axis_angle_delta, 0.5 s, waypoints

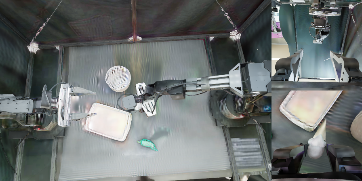R 26 5 80, -11 37 -92, 97 26 -1, 36. L 0 172 294, 0 -100 2, 100 0 -4, 68. Camera -146 21 912, 29 -1 -96, -6 -100 -1

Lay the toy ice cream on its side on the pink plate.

right position: -5.5 12.8 -0.7; rotation: 0.32 -0.08 0.94 3.5; gripper: 2.6
left position: 0.0 0.0 0.0
